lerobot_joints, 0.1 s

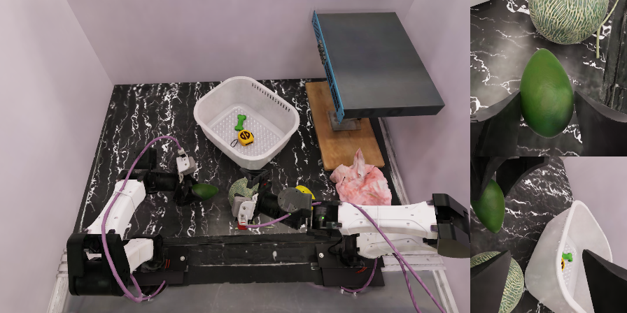R joints 79 63 36 17 19 -45, 154 34 235, 51 84 -18, 63 -22 74, 75. L joints -3 63 35 -39 60 53, 193 167 115, 16 -87 -47, -95 -27 18, 53. Camera -173 38 957, 50 1 -87, -2 -100 -2
{"right_j1.pos": 78.8, "right_j2.pos": 62.8, "right_j3.pos": 35.7, "right_j4.pos": 16.5, "right_j5.pos": 19.4, "right_j6.pos": -45.4, "right_grip.pos": 88, "left_j1.pos": -2.6, "left_j2.pos": 63.5, "left_j3.pos": 34.6, "left_j4.pos": -38.9, "left_j5.pos": 59.9, "left_j6.pos": 53.2, "left_grip.pos": 62}

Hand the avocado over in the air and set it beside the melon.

{"right_j1.pos": 79.2, "right_j2.pos": 60.5, "right_j3.pos": 32.2, "right_j4.pos": 12.9, "right_j5.pos": 22.7, "right_j6.pos": -45.0, "right_grip.pos": 88, "left_j1.pos": 5.4, "left_j2.pos": 66.7, "left_j3.pos": 21.4, "left_j4.pos": -24.3, "left_j5.pos": 65.0, "left_j6.pos": 66.9, "left_grip.pos": 15}
